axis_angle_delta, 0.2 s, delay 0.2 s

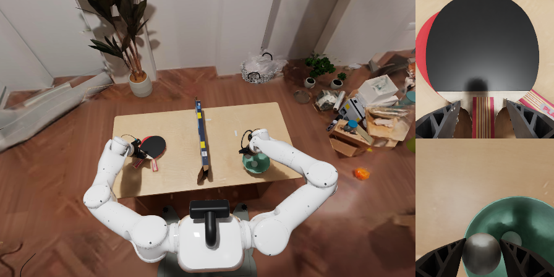R 458 -250 140, 21 7 -97, 19 -98 -3, 38. L 525 379 62, 30 -27 -91, -61 -79 4, 46. Camera -89 20 1301, 50 -3 -87, -4 -100 1

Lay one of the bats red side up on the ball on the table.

right position: 2.4 4.5 -0.8; rotation: 0.16 -0.26 0.95 16.3; gripper: 3.2
left position: 0.2 -0.2 -1.6; rotation: -0.13 0.03 0.99 0.5; gripper: 0.1
